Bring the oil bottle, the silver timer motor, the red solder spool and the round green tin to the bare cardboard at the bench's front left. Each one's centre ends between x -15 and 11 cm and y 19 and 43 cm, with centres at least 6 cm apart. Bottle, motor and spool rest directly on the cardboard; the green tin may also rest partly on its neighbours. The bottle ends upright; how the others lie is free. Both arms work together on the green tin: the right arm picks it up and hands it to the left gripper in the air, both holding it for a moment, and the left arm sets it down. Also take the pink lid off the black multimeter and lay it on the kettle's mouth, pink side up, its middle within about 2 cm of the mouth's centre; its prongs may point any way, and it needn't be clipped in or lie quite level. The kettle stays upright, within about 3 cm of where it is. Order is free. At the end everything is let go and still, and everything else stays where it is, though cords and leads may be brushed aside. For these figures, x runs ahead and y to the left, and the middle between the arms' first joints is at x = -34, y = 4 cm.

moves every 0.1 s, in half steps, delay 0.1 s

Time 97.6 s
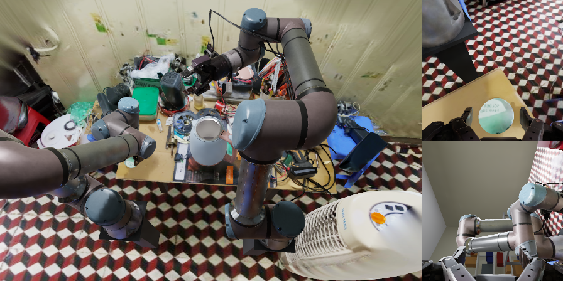C561 R478656384417500444500600500082 L413761365481594471417501556075

L501472502
L501484502
L501490502
L501494502
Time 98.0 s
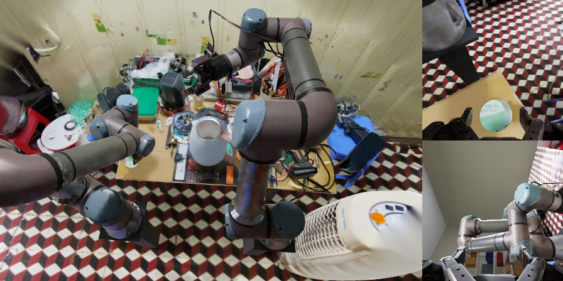C561 R478656384417500444500600500082 L413757365481594471417501556075

L501496502
hold
hold
R502502499502498499500
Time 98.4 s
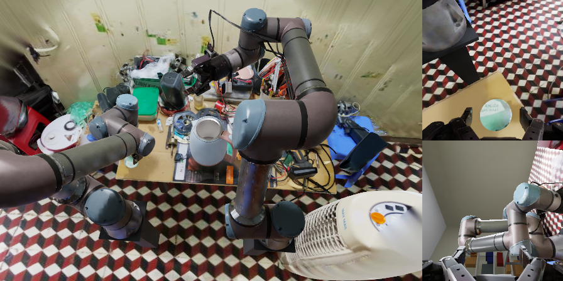C561 R478656384417500444500600500082 L413757365481594471417501556075

R504510500507496500500
R512524500514490500500
R519540500524484501500
R528558504536478501500
R538578507546470502500
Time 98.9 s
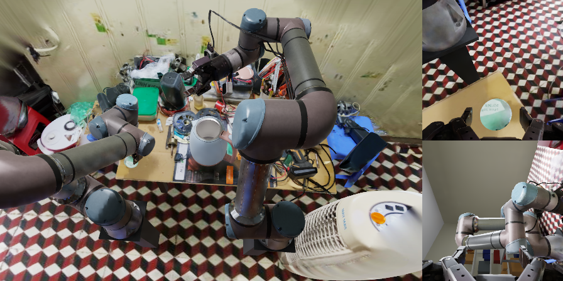C561 R479659384419503441500600505082 L413756365481594471417500556075

R547598515557464500500
R556618526564458498500
R568636540572454495500
R576650558577450492500
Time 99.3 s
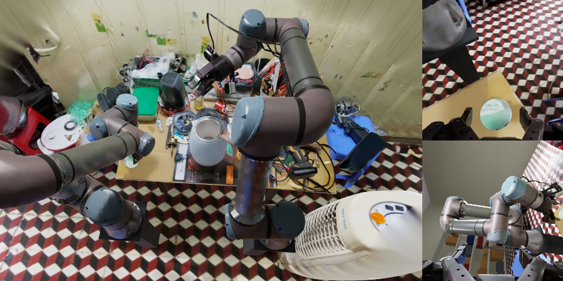C561 R485670386428516432497596526082 L413756365481594471417500556075

R586662581584446488500
R593670604587444484500
R602672630591444479500
R608668654593444475500
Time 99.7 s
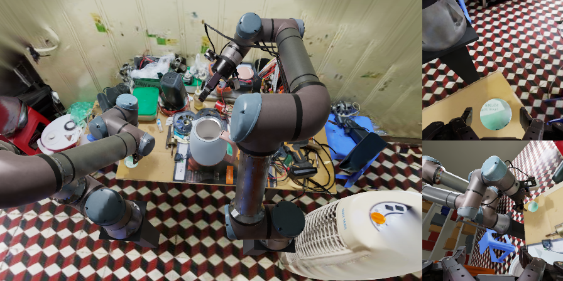C561 R495689394445543428492583556082 L413757365481594471417500556075

R611658678592446471500
R614644698592448466500
R588604660570462473500
R587588670569464471500
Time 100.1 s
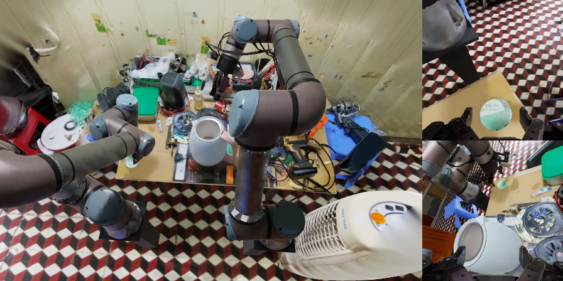C561 R508708413467573441484558580082 L413757365481594471417500556075

R586572680570466468500
R591560695572466465500
R594548708574468461500
R592530709573472459500
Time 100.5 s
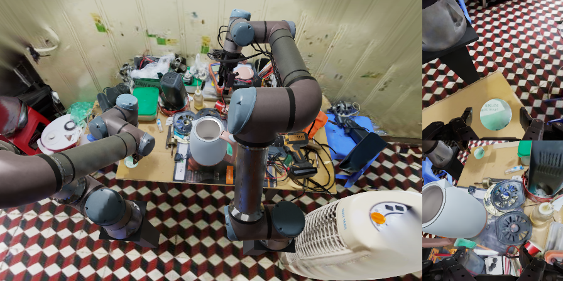C561 R518718434485591461478535591082 L413757365481594471417500556075

R587514700569476459500
R579498684562482464500
R570488661555486468500
R558482636546488471500
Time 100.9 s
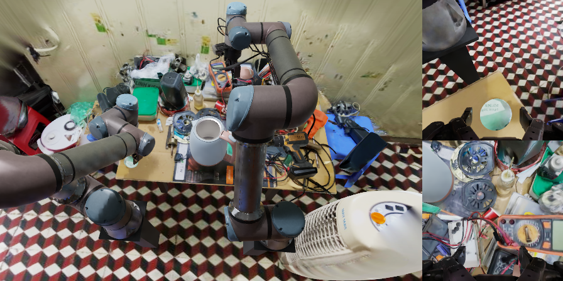C561 R529721458503599489472512595082 L413757365481594471417500556075

R545480606537492477500
R533482576527494483500
R521486548517496489500
R511492529510498494500
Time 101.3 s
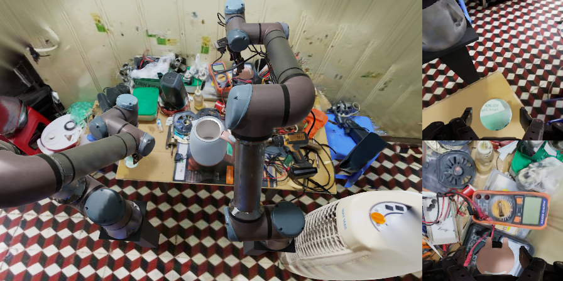C561 R535719472513599505469499595082 L413757365481594471417500556075

R505496516505498497500
R503498508
R500498504
hold
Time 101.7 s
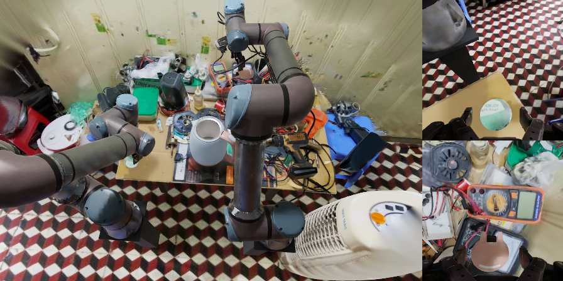C561 R536718474515598508468497595082 L413757365481594471417500556075

hold
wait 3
R500510500500504500484
R500520500500506500484
R501530502500508500484
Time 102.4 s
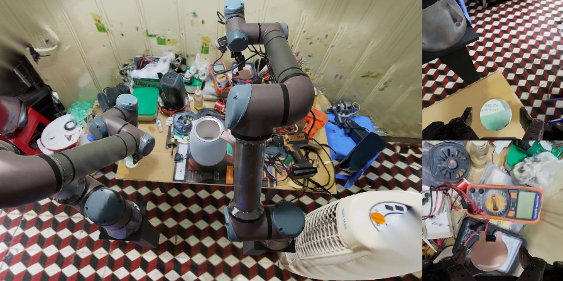C561 R536718475515598509468496595082 L413757365481594471417500556075

R503538501500510500490
R503542501500510500495
R503544501500512500500
R503546501500510500500
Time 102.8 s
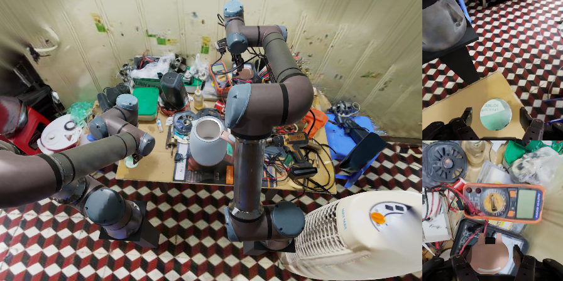C561 R536722475516598509471496596065 L413757365481594471417501556075

R503546501500510500500
R502546499500508500500
R502544499500506500500
R502544499
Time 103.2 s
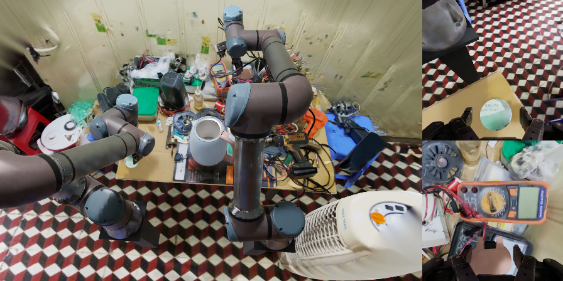C561 R536727476516598508475496597066 L413757365481594471417501556075

R502544499
R501542497
R501538497
R501532497
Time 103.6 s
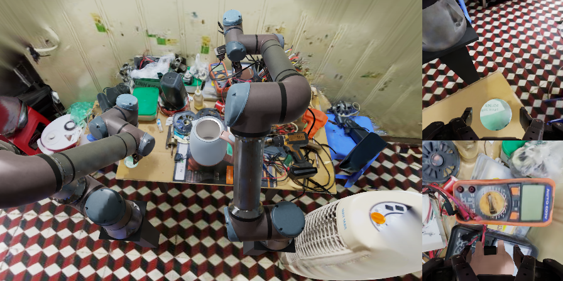C561 R536732476516598508476496597066 L413757365481594471417501556075

R501526497
R501520497
R501516497
R501512497500500500460
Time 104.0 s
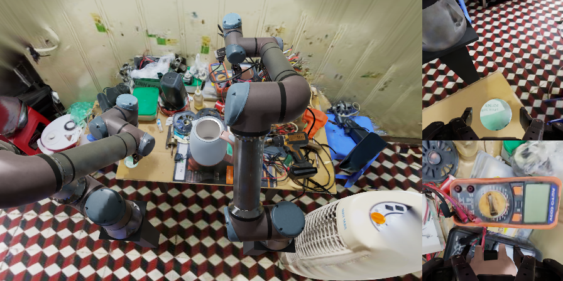C561 R536735476516598508476496597066 L413757365481594471417500556075

R501510497500500500460
R501508497500500500460
R501506497
R501504497497500499460
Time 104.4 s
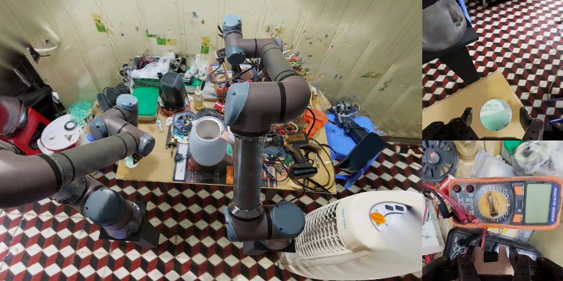C561 R536736476516598509476495597050 L413757365481594471417500556075

R501504497497500499460
R501504497497500499460
R501504497498500501460
R501492497
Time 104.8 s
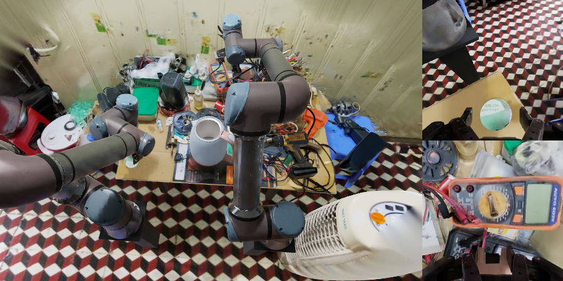C561 R536736476516598508476496597046 L413757365481594471417500556075

R501480497
R501470497
R502460499
R503450501
R503448501
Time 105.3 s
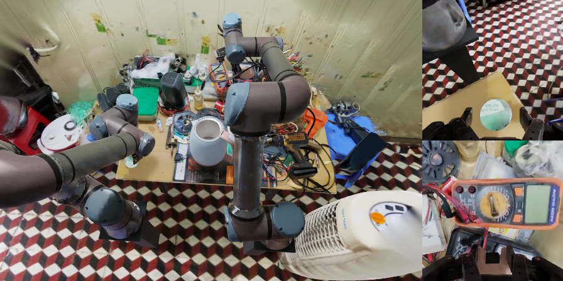C561 R536734475516598508476497597046 L413757365481594471417501556075

R503446501
R501446502
R501458502
R501470502
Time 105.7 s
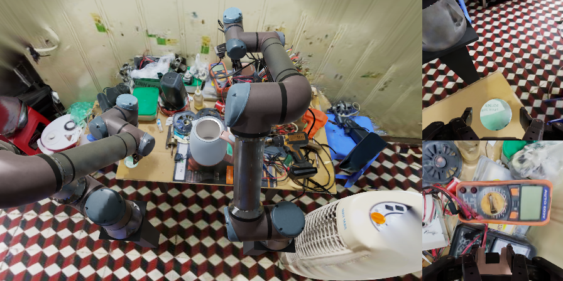C561 R536728475516598508476496597046 L413757365481594471417501556075

R502480499
R502486499
R502490499
R502494499
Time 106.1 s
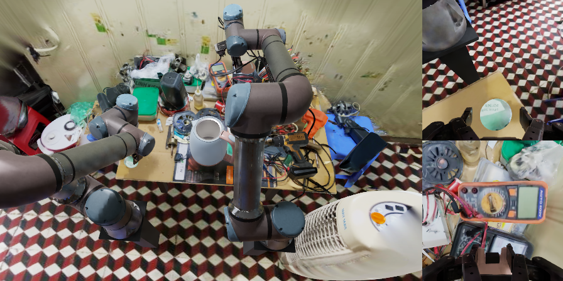C561 R536725475516598508476496597046 L413757365481594471417501556075

hold
hold
hold
R500504500
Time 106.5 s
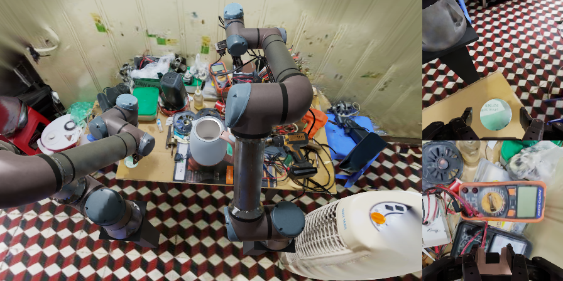C561 R537725475516598508476496597046 L413757365481594471417500556075

R500504500
R500504500
R500504500
R500504500
hold
R481492484
R433466434499496498490
R367428354499492498490
R308390259500486500490
R334404286500488500490
R379428332500490500490
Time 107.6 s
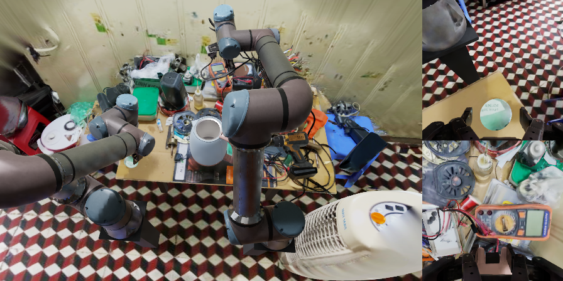C561 R523718461516598508473497596046 L413757365481594471417501556075

R371424281500488500490
R406444330500492500490
R383432243500488500490
R413448292500490500490
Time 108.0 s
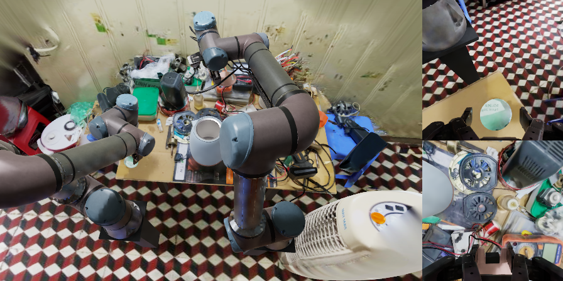C561 R508709438515598508469497595046 L413757365481594471417501556075

R410448226500486500490
R436462288500490500490
R442468248500488500490
R459476248502488499490
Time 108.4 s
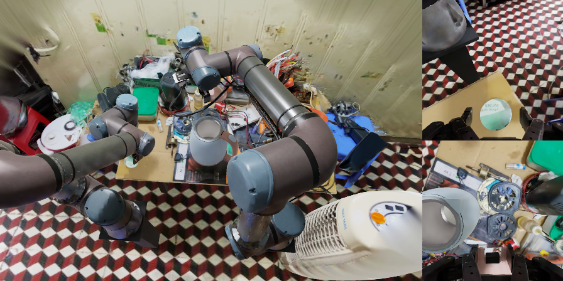C561 R497703409515599509465497594046 L413757365481594471417500556075

R472484300502490499490
R483490336502492499490
R494494395
R497496438
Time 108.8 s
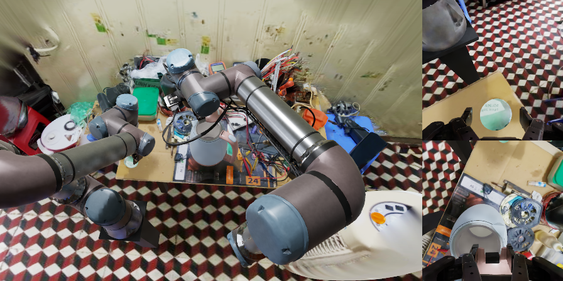C561 R493701384514598510461496592046 L413757365481594471417500556075

R500498467
R499498484
R499498491
R500498496
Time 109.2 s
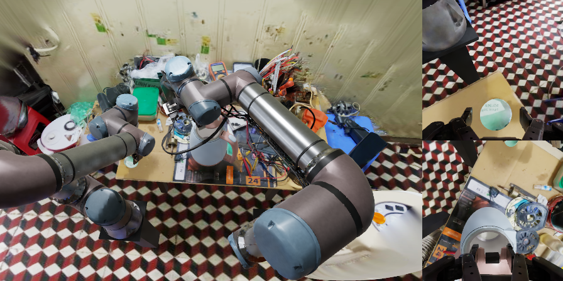C561 R492701379514598510460496592046 L413757365481594471417500556075

R501498497
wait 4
R500510500
R503520501
R503530501
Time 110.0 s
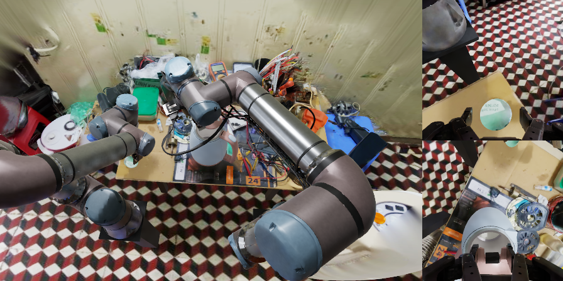C561 R493701378515598510460496592046 L413757365481594471417500556075

R503538501498498501490
R504542502
R504546502
R501546502
